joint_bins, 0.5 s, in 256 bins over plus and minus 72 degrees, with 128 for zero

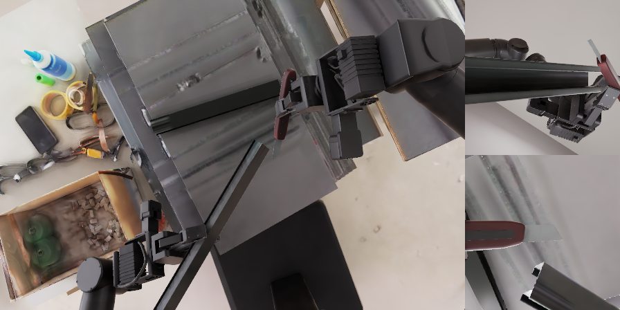R joints -68 -46 62 -85 3 -44 79, 468 -137 386, 2 45 -89, 20 87 44, 26. L joints -4 52 -33 -91 161 75 -5, 283 109 374, 7 -94 35, 47 34 82, 37. Camera 395 -21 1116, 3 3 -100, -35 -94 -4

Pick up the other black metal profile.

130 130 132 125 119 143 136 30 130 127 130 125 130 121 126 59
